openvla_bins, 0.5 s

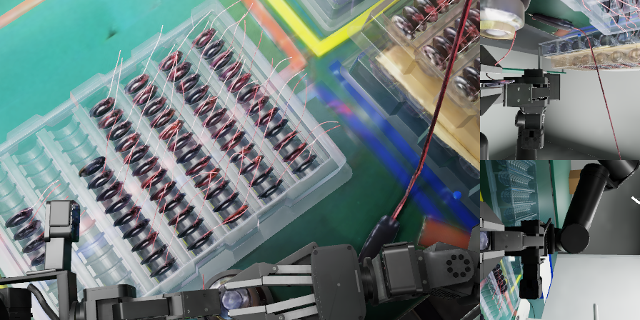R 1 142 708, -99 13 1, -12 -96 26, 21. L -36 150 725, 99 -12 3, 0 -25 -97, 15. Camera 884, 0 -26 -97

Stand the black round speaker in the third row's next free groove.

128 128 128 128 128 128 0 127 128 128 127 128 128 0
